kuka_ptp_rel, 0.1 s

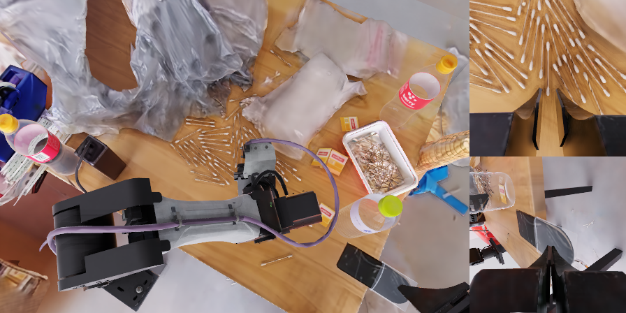R joints -43 121 71 -57 -54 -37, 287 -324 22, 42 71 -57, -3 -61 -79, 0. L joints -45 109 62 -33 -48 -77, 318 61 19, 61 45 -65, 60 -80 0, 17. Camera 139 0 758, 27 16 -95, 52 -85 0

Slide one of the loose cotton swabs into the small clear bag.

R: PTP_REL {A1 -0.01, A2 0.10, A3 0.18, A4 -0.15, A5 0.06, A6 0.02}
L: PTP_REL {A1 -0.07, A2 0.07, A3 0.03, A4 0.02, A5 -0.13, A6 -0.24}
L: GRIP(12.4)
